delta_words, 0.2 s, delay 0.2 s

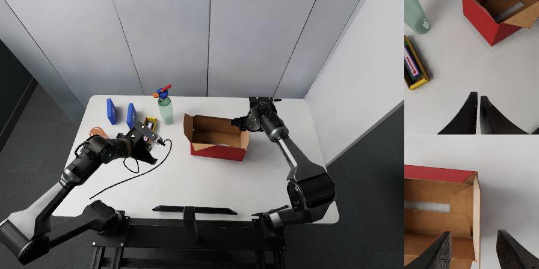R 190 756 491, 1 92 38, 100 0 -5, 40. L -190 710 371, 32 83 45, 81 1 -59, 0. Camera 978, 0 86 51, 100 0 0

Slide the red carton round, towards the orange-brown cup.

R right 2 down 3 away 5 cw 1 L right 2 up 9 away 1 tipaway 2 tipright 1
